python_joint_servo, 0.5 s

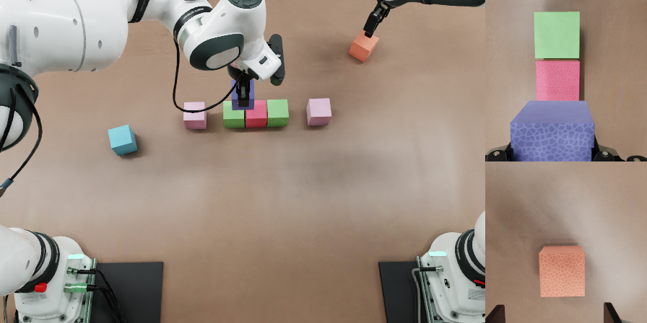R joints -6 32 23 -95 -16 125 -29, 656 -366 136, 0 -2 -100, 79 -61 1, 89. L joints -26 28 -28 -101 17 125 27, 423 28 152, 0 1 -100, -100 -2 0, 59. Camera -98 24 1029, 35 1 -94, -1 -100 -1
right.servo_j([-0.106, 0.566, 0.402, -1.663, -0.273, 2.181, -0.505])
right.gripper.move(0.089)
left.servo_j([-0.458, 0.497, -0.480, -1.764, 0.300, 2.187, 0.478])
left.gripper.move(0.059)

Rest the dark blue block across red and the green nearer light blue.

right.servo_j([-0.083, 0.602, 0.382, -1.604, -0.253, 2.160, -0.536])
left.servo_j([-0.462, 0.516, -0.479, -1.736, 0.302, 2.179, 0.479])
left.gripper.move(0.019)
